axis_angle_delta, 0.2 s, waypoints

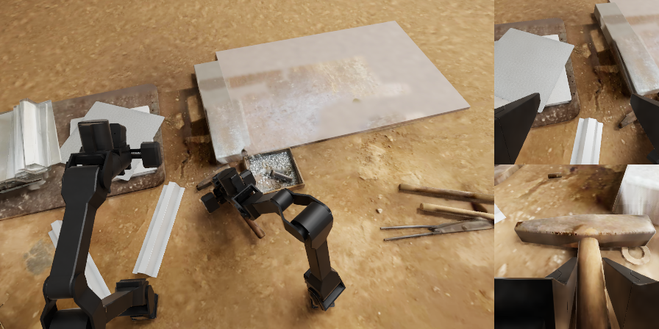R 370 29 6, 65 41 -64, 53 -85 0, 18. L 351 246 276, 76 -3 -65, -2 -100 2, 86. Camera -119 -40 925, 53 -2 -85, -6 -100 -1

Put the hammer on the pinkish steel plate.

right position: 0.2 0.2 1.1; rotation: 0.59 -0.80 0.01 1.6; gripper: 0.0
left position: 0.0 0.0 0.0; rotation: 0.05 -0.22 0.97 0.1
